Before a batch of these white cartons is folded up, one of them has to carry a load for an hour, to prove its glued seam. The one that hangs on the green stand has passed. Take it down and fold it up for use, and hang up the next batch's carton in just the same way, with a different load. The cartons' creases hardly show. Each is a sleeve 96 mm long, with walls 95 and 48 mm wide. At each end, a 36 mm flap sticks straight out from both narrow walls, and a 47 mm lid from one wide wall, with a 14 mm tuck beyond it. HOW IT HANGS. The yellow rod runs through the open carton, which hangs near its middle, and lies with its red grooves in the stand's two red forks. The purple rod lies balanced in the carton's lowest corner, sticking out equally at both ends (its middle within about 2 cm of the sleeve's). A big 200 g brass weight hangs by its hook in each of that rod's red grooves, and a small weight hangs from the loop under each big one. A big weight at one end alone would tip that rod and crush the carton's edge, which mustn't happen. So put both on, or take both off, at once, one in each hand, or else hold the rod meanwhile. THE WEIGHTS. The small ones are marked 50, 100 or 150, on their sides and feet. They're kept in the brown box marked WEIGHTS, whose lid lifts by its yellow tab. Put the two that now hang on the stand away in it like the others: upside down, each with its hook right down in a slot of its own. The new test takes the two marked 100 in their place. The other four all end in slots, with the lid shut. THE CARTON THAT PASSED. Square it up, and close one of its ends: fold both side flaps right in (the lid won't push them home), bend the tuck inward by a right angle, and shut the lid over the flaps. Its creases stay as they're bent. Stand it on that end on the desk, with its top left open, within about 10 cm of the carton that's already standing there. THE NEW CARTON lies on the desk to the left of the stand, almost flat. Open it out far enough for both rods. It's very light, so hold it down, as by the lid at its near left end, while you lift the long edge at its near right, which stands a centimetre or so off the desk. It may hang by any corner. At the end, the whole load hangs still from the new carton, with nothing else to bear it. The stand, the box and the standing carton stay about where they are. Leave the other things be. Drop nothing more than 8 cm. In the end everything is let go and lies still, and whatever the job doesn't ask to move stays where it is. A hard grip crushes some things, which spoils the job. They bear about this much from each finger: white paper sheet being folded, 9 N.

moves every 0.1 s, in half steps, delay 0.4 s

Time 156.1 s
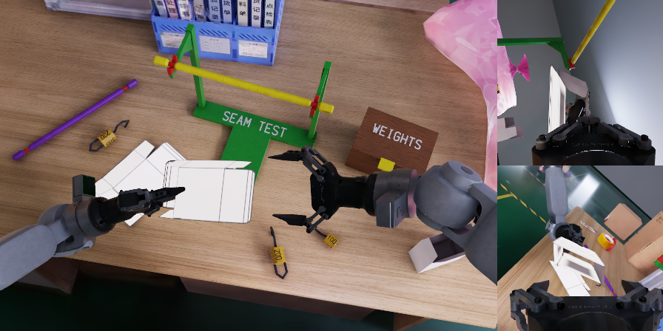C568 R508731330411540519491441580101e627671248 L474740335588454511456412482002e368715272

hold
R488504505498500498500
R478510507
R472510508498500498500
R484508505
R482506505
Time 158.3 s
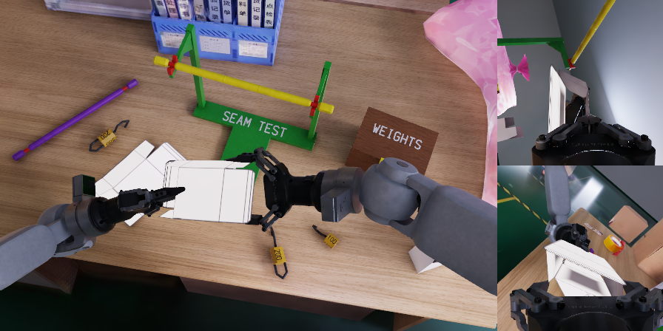C568 R489740335411542519493446584101e618676264 L474740335588454511456412482002e368715272

R501510476466516508500
R501506486480508503500
R510494491
R518484497
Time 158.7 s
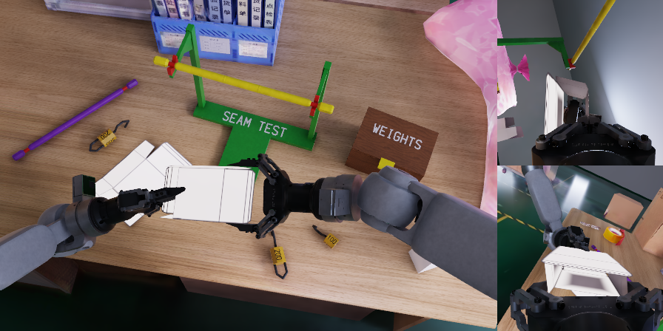C568 R489741331411541519506469595101e619677263 L474740335588454511456412482002e368715272

R524478501
R524478499
R524478499
R522480499
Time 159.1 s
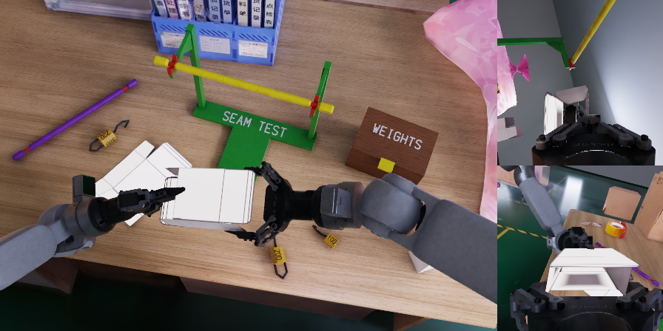C568 R490741329411542519510478597101e621677260 L474740335588454511456412482002e368715272

R512488499
R504494502
hold
hold
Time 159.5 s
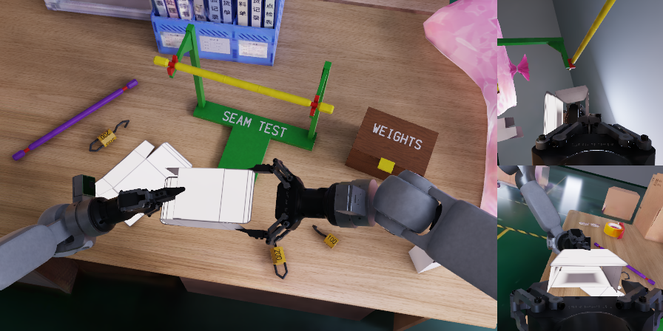C568 R495737329411542519510478597101e623676257 L474740335588454511456412482002e368715272

R500498500500500500460
R500498500500500500460
R500498500500502500460
R500498500500500500467
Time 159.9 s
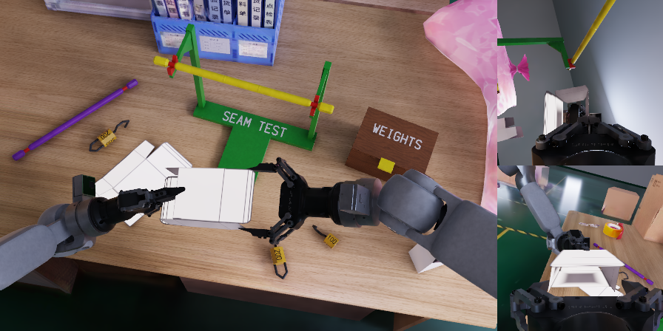C568 R495737329411542519510478597101e623675256 L474740335588454511456412482002e368715272

R500498500500500502479
R500500500500500502490
hold
hold
